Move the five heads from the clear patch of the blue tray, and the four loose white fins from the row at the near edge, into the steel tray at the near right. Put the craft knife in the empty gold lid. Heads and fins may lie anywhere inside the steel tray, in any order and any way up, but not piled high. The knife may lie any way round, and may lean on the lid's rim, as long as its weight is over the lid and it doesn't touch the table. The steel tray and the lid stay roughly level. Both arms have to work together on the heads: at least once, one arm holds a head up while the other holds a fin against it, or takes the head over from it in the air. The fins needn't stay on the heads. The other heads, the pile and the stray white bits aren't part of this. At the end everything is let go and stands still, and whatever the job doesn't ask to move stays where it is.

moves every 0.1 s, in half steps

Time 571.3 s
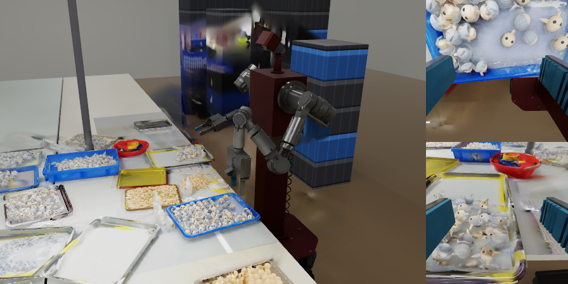C520 R478682792412535469466498594074e607648832 L526683606500600502466498594074e568653603

R498502493498500499500e496504499
R490504475491500497500e487520495
R484510450483498494500e474536490
R477516422476496491500e459552485
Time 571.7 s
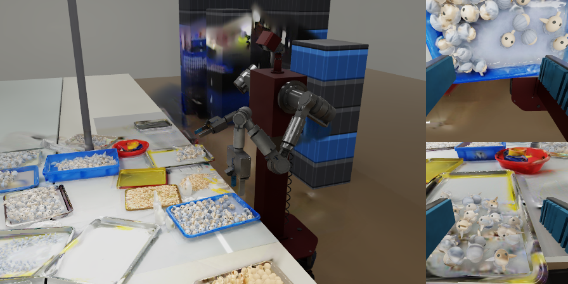C520 R476685785414537466466507594074e603652831 L526683606500600502466498594074e568653603

R474518395472494488500e441564481
R475514370472488483500e426572475
R481510346473482482500e412574468
R488504328473478480500e397572461
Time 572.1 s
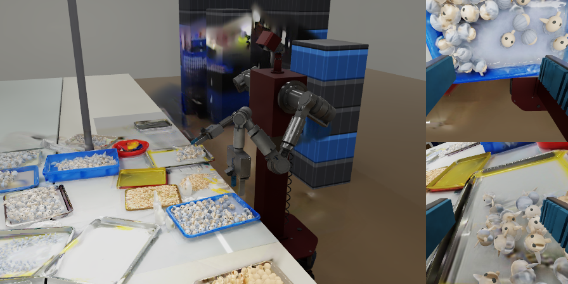C520 R473690761421539453461528588074e591665826 L526683606500600502466498594074e568653603

R497498320480474480500e384566456
R510492321488470481500e373556452
R521490329497468484500e365542449
R528494346509468488500e360528447
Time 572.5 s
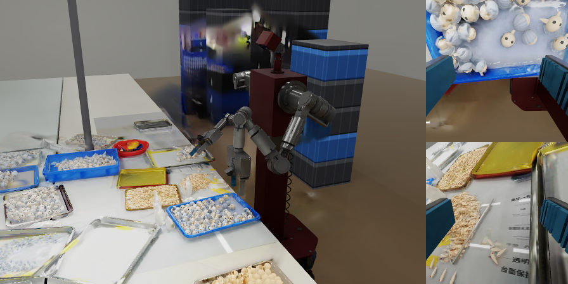C520 R476690720442547433448542575074e562677815 L526683606500600502466498594074e568653603

R530498370518468492500e358512444
R523504400525472496500e362496446
R513510428530478500500e370482449
R500510458534484506500e379472452
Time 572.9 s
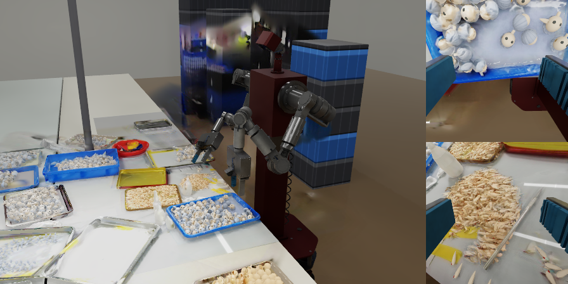C520 R481693701456562435436530571074e535676804 L526683606500600502466498594074e568653603

R486510480535490508500e392464457
R474508497535496510500e405460462
R467502509530498511500e422460468
R467498514526500511500e441464476
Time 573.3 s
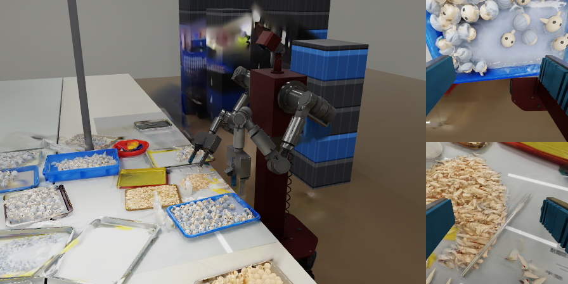C520 R476696702454573450433508574074e517669797 L526683606500600502466498594074e568653603

R472496513517502511500e456470482
R482494508510502508500e474482490
R492494504e489492496
hold
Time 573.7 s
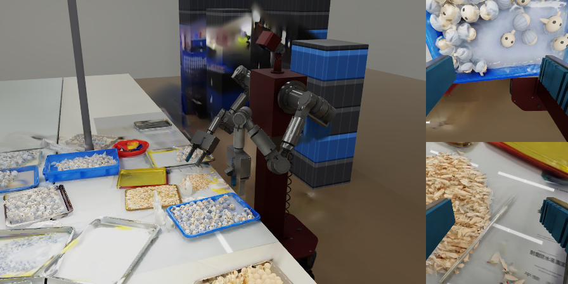C520 R473695703450574456434500575074e512666795 L526683606500600502466498594074e568654603

hold
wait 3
L480520520501504503500e496510516
L433562567503514510500e493530549
L405592604503522516500e492542576
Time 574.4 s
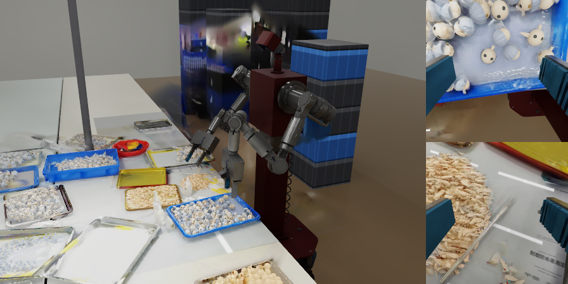C520 R473695703450574456434500575074e511665795 L516691614494600503472495596074e567656608

L425574590502520513500e496534564
L468532542501510504500e498514529
L493506508
hold
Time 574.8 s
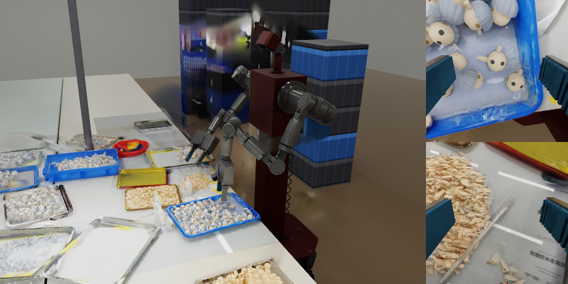C520 R473695703450574456434500575074e512665795 L510698623491600504479494598074e567660615

hold
hold
R496506499500516500468
R491510497500530500468
R495504496500520500489
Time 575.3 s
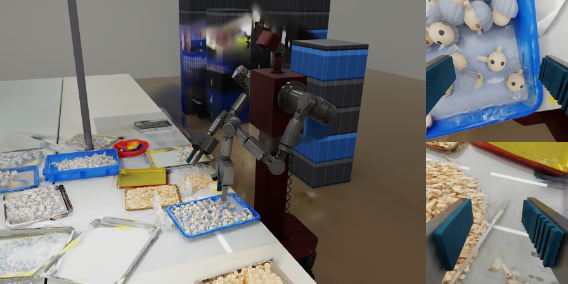C520 R471696703444574462444500583042e513665790 L510698623491600504479494598074e567660615

R496504499500518500500
R494506498500524500500
R495506496500522500500e501486468
R494504498500520500500e495484473
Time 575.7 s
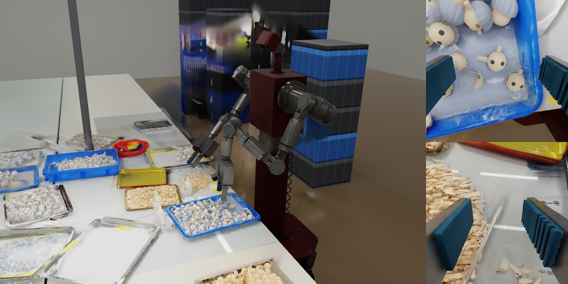C520 R471698703440575472457500591042e516664784 L510698623491600504479494598074e567660615

R492504499500520500500
R494504498500520500500
R497504497500516500500
R497502497500514500500e494482476
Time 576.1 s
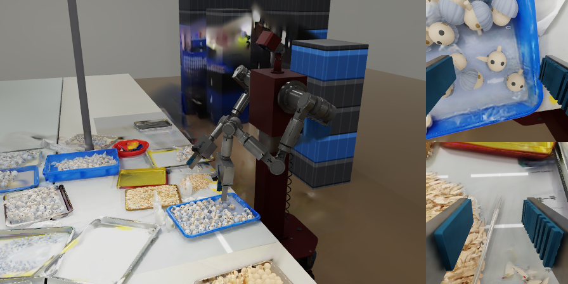C520 R469699703437575480471501596042e517662779 L510698623491600504479494598074e567660615

R496504499500516500500e490480475
R494504500502518501500
R496504499502518501500
R499502497500510500500
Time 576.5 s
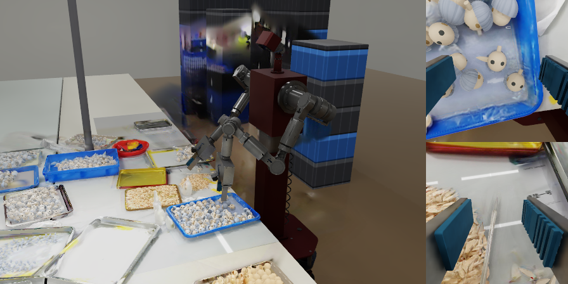C520 R468700703435575488482500598042e517659774 L510698623491600504479494598074e567660615

R497502497500510500500e489482483
R496502499500516500500e487474476
R494502498500518500500
R494504498500516500500
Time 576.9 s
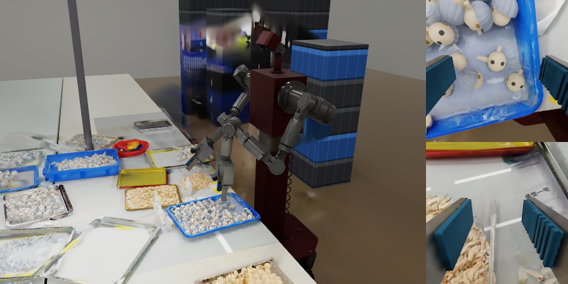C520 R467701703434575496494500600042e516655769 L510698623491600504479494598074e567660615

R498502499500510500500
hold
Re490490498
Re488490498
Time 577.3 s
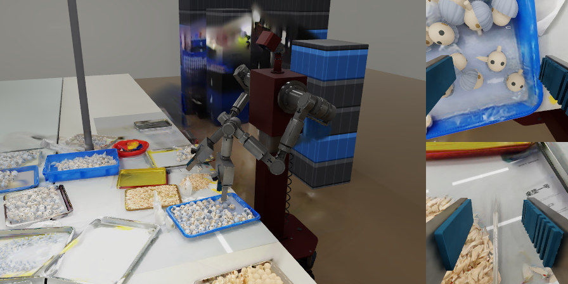C520 R468701702434575498497500600042e516654767 L510698623491600504479494598074e567660615

hold
hold
hold
R498502499500500500476 L502502501504484501460
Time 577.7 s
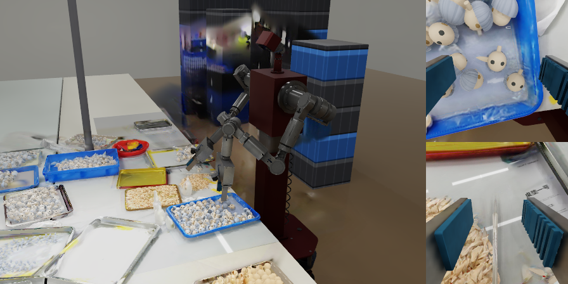C520 R467701702434575498497500600034e515653767 L510698623491599504477494597063e567660615

R498504499500500500476 L502502501506468502460
R500506500500500500493 L502504501506464502480
R500506500 L502502501506464500500
R500514500e485490501 L502502501506464500500
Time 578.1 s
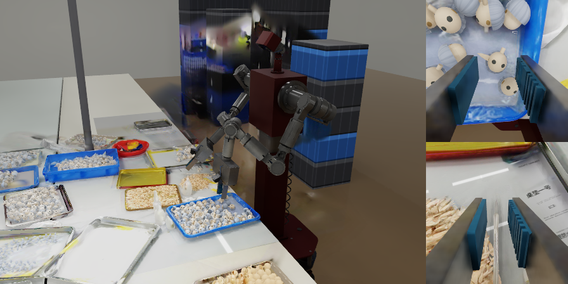C520 R467702702434575498497500600018e515653767 L510698622488599506453489588033e568662619

R500524500e485490501 L500502500506464502500
R497524501 L502504501506462502500
R500520500 L502504501506462500500
R500514500 L499514502504480499500
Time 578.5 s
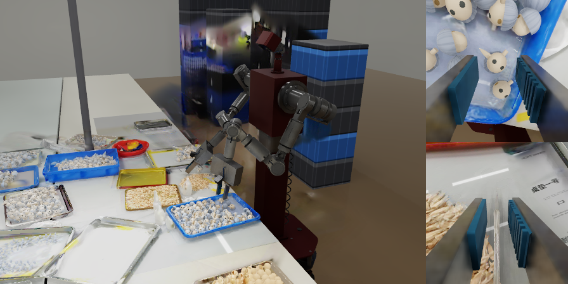C520 R467706702433574498497500600018e514652768 L510699623486599507432485572033e569664623

R499510502 L497524503
R499506502e490490498 L497518501
R500506500e488488498 L500514500
R498504499 L499516502
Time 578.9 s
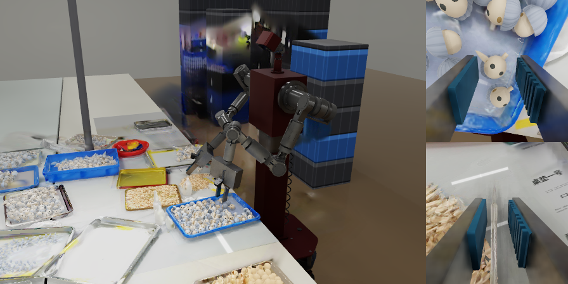C520 R467708702434575498497500600018e513652768 L509703623485599507431485571033e570666624

L499514502
R500502500 L497510501
R500502500500500500482 L498506499500500500482
R500500500502500501482 L500502500500500500482
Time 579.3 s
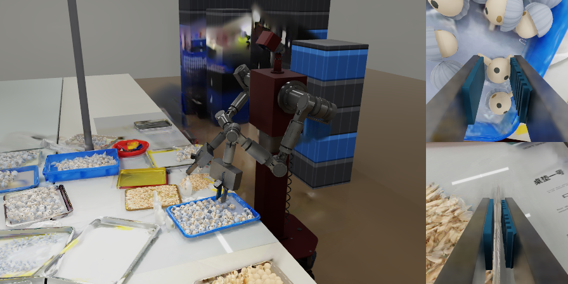C520 R467708702433575498497500600006e513652768 L509705623485599507431485571022e571666624

R500500500500500500495 L502500501500500500493
R500500500500500500495 L500500500500500500493
R499500502500500500495 L500502500500500500493
R500488500 L500490500
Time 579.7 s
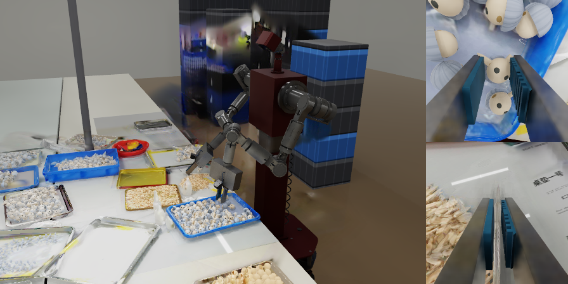C520 R467708702433574498497500600006e512651768 L509705623486599507431485571021e571666624

R500476500 L500478500
R498484499 L502486501500500500504
R498484499e487486495 L500484500500500500490
R500476500e485482495 L500478500500500500504
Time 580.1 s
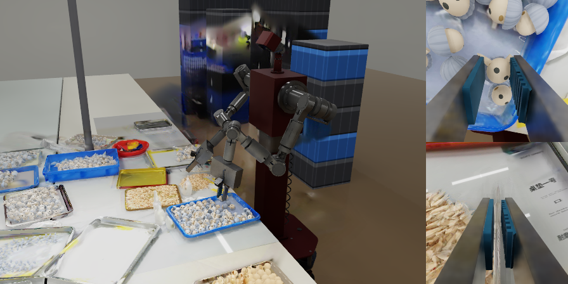C520 R467705702434575498497500600006e511650768 L510702623487599507432486572021e570665624

R498480499 L498484499
R500482500 L500486500500500500490
R500476500 L500478500500500500504
R500482500 L500484500
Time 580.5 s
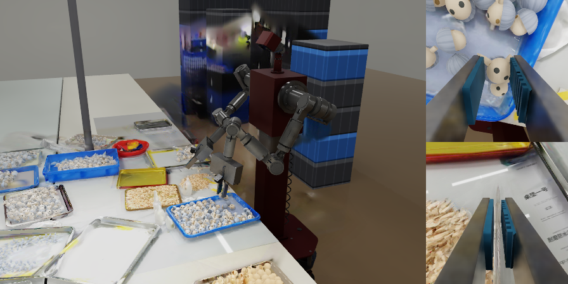C520 R467700702433574498497500600006e509648767 L510698623486599507432486572021e567664624

R500482500 L500484500
R500476500 L500478500
R500482500 L498484499
R500494500 L500496500
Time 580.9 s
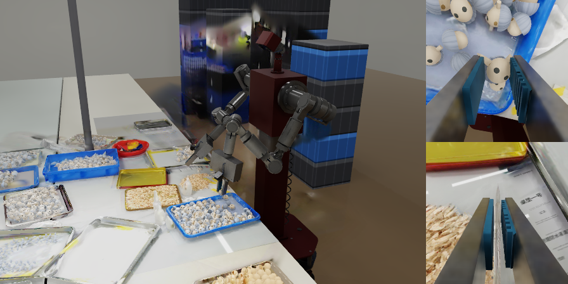C520 R467696703433574498498500600006e508647767 L509694623486599507432486572021e566662624

hold
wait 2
R495502496e501500498
R478504490496500501495e497498501
R455504484492500499495e494498504
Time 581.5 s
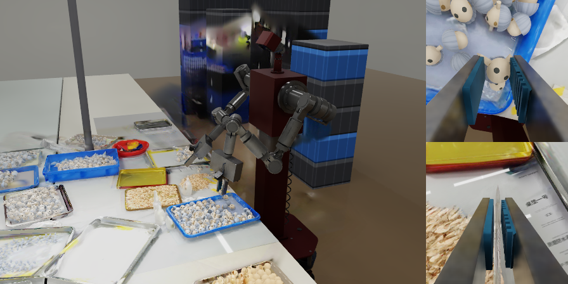C520 R464697701434575496497502600006e508646767 L509694623486599507432486572021e566662624

R432506477490500498495e492496505
R413506477487498500495e489496507
R399504478486498503495e486496510
R388502487485498505495e483494511
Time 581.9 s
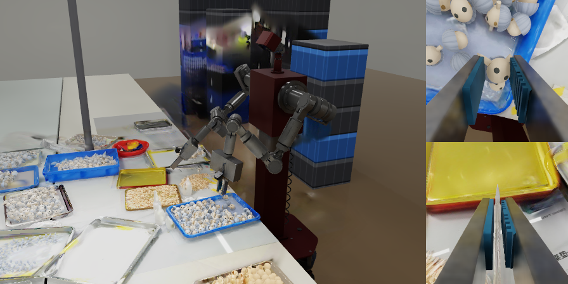C520 R445698696433573488495511599006e505646768 L509694623486599507432486572021e566662624

R381498493485496505495e483494513
R379496505485496505495e485494512
R385494513487498508495e485494512
R393496519490498509495e487494508
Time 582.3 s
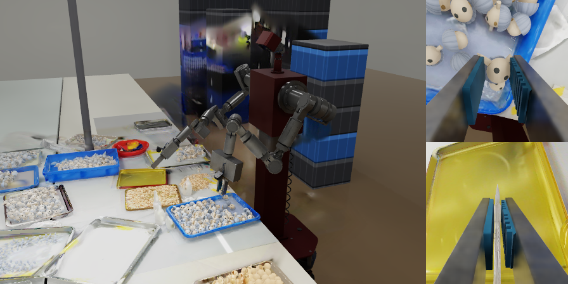C520 R420698697430569480492521597006e502645771 L509694623486599507432486572021e566662624

R406494524493496508495e488494509
R425494524494496506495e490498509
R446496519495498507495e493498508
R470498513e496498505
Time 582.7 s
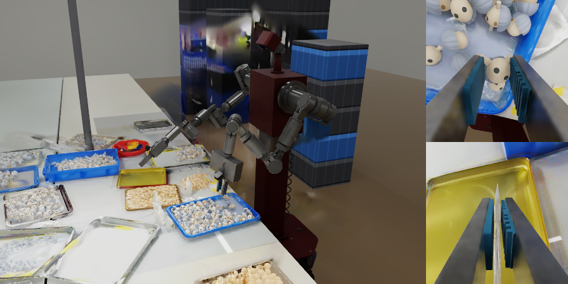C520 R406697702427564476489524596006e500644772 L509694623486599507432486572021e566662624

R490500505e499500504
hold
hold
hold
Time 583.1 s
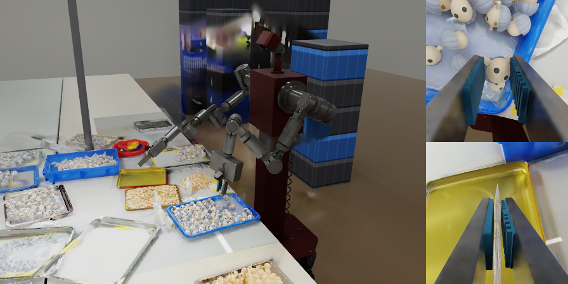C520 R406697702427564475488524596006e500643772 L509694623486599507432486572021e566662624

hold
L494500504e497498501
L481502518501508504500e496498505
L464506536501518509500e495498509
L446508555502528511500e491496512
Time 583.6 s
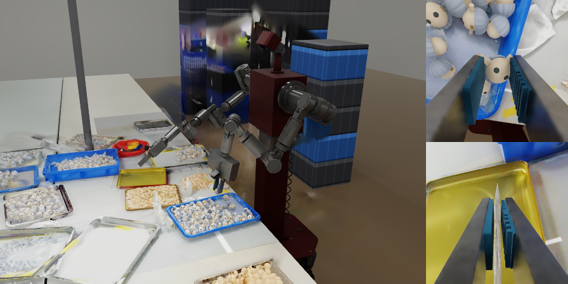C520 R406697702427564475488524596006e500643772 L505695627483598508436483575021e565662625

L435510574501534515500e488494515
L426510592501540520500e487496519
L422510610503546522500e486494522
L422510627504548525500e482492525
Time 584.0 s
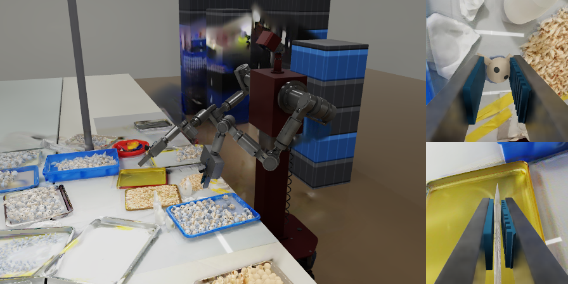C520 R406697702427564476488524596006e500643772 L488697649472594517469474591021e562661629

L427508642503550527500e482492527
L435504651502552529500e482490527
L443502658502554530500e481488529
L455500660504552531500e483488530
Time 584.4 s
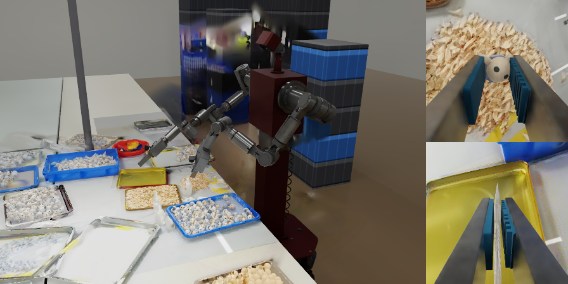C520 R406697702427564476488524596006e500643772 L475698681462587532512470595021e558659635

L466498660504550531500e485488531
L476496655503548533500e485488531
L486492646503546533500e485488529
L496492635502542530500e487488529
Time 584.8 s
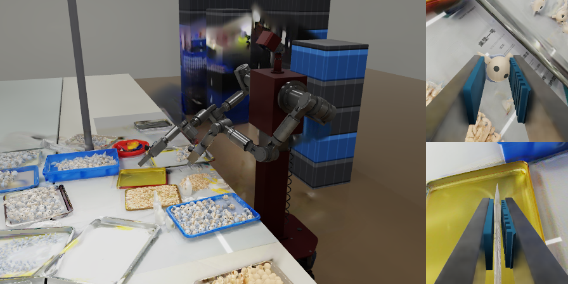C520 R406697702427564476488524596006e500643772 L470698710457577546547475585021e555657641

L501492621502536529500e488488528
L504492606503532527500e489488524
L507492586503526522500e491490520
L510492567500520517500e494492517
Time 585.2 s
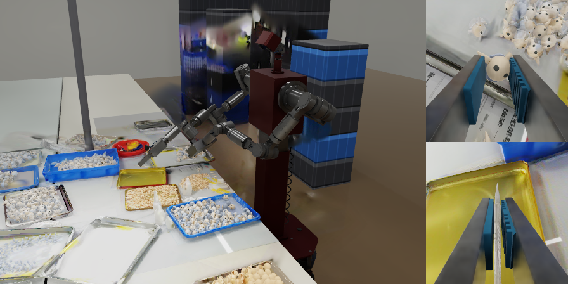C520 R406697702427564476488524596006e500643772 L471696732455568558569485571020e553655646

L508494550500516513500e495494513
L504496529501510509500e497496508
L500498511e500500500
hold
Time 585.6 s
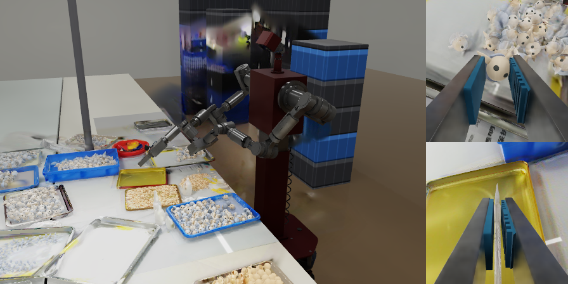C520 R406697702427564476488524596006e500643772 L472695739455565562575490565020e553654648

hold
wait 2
R500508500502496501495 L500512500
R498514499504492501495 L500522500
R499518502504490499495 L501526498e522522521
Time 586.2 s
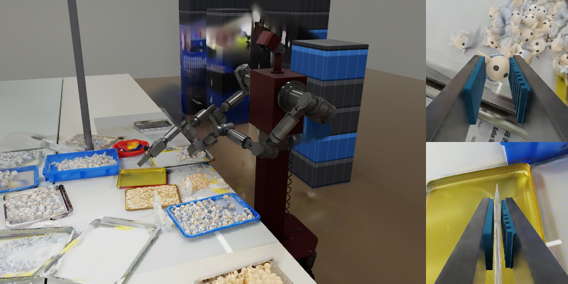C520 R405697702427563474484522596006e500643773 L471698739455565562576491565020e553654648

R500518500504490499495 L500524500500498500500e527524525
R500518500 L502522501
R500518500 L502520501
R500516500 L500516500
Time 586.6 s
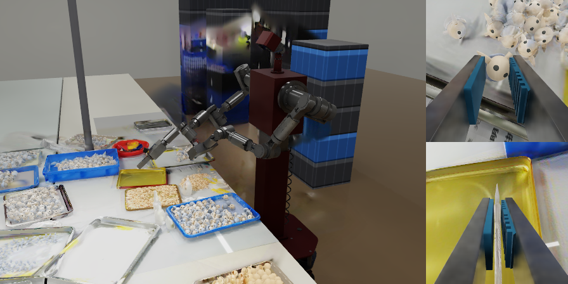C520 R404701702428564473481520596006e500644773 L472702739455565561575490565020e556657651

R500512500 L500512500
R500504500500500500514 L500504500500500500514e510508512
R503500499500500500512 L500500500500500500513e510508512
R500486500500500500506 L502488501500498500505
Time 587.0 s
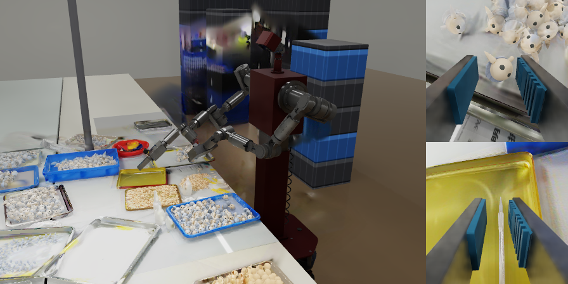C520 R405702702428564472481521596018e501644772 L472703739455565561575491566033e558658653

R500476500e480492520 L502476501
R499484502e484492515 L500484500
R499482502 L500482500
R500476500 L500476500
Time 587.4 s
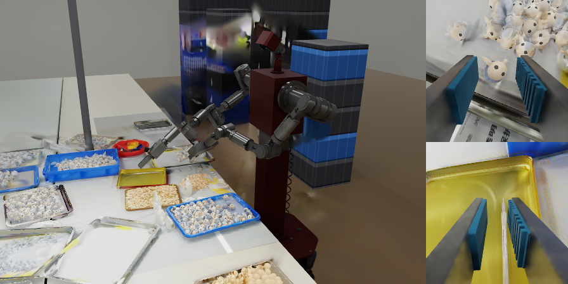C520 R406698702429565472481521596017e498643775 L472699739455565561575491566033e557658653

R500482500 L500480500
R499482502 L500480500
R499476502 L500476500
R498480499 L498482499
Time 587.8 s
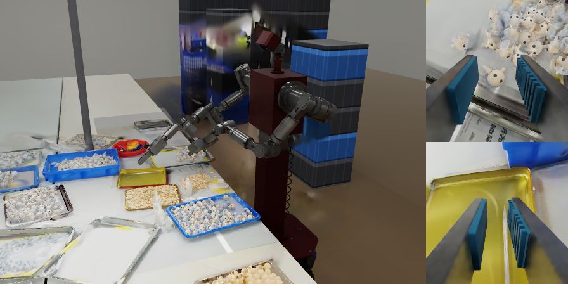C520 R405694702429564472481520596017e497642776 L472695739454565561575491566033e557657653

R498492499 L500492500
hold
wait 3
L499502496e499500497
L499502480496500499500e502502494
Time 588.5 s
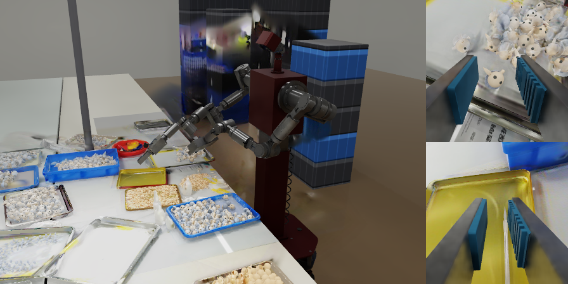C520 R405693702429564472481520596017e496642776 L472694739454565561575491566033e556657652

L498504459492500499500e505506491
L499506438487500500500e509510486
L500510419484500498500e511512483
L503510399482500496500e514514479
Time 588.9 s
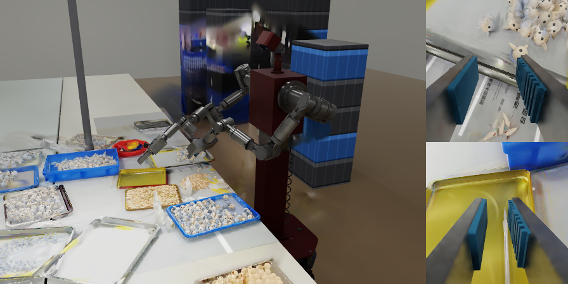C520 R405693702429564472481520596017e496642776 L472695724455571554575497566033e558659649

L509510382481498495500e517516476
L516512368477498494500e520518475
L525514354475498493500e520518473
L536512343476498491500e523520472
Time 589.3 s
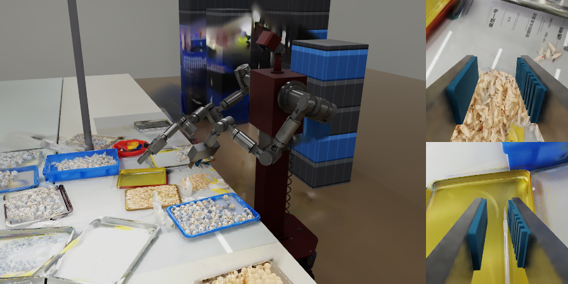C520 R405693702429564472481520596017e496642776 L476697695458582540574505567033e562663644

L548512339474498489500e523518472
L560510339475496487500e525516473
L572508341477496487500e525516473
L580504348478496486500e524516475
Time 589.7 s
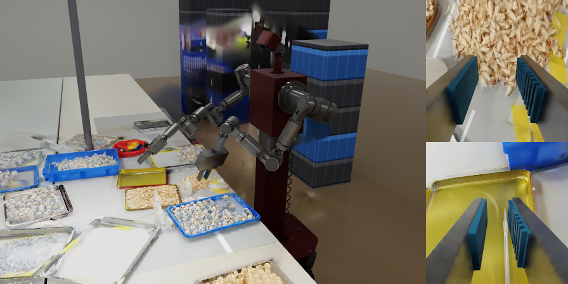C520 R405693702429564472481520596017e496642776 L489699661466591524574511567033e567666638

L586502361481496482500e521512478
L589500379485496484500e521510478
L589498396486496484500e520510480
L580498414488498487500e518508485
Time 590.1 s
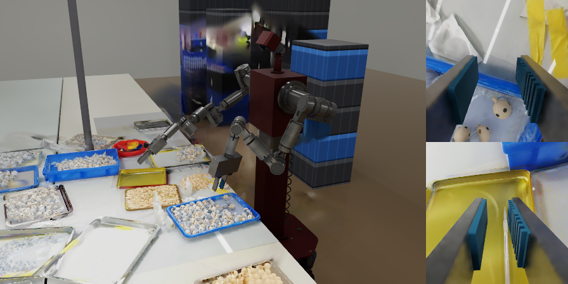C520 R405693702429564472481520596017e496642776 L508698637476596512574510567033e571668634

L568496435491498488500e515506488
L551496454495498492500e510504491
L528498474e506502494
L512500491e503502497
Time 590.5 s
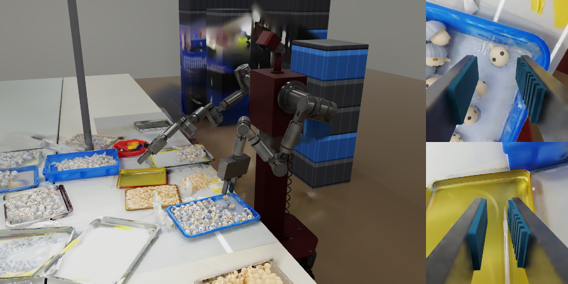C520 R405693702429564472481520596017e496642776 L516698628480598509573509567033e573669632

hold
hold
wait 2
R510502495499500497500e499500502
R538508484498502489500e500498500
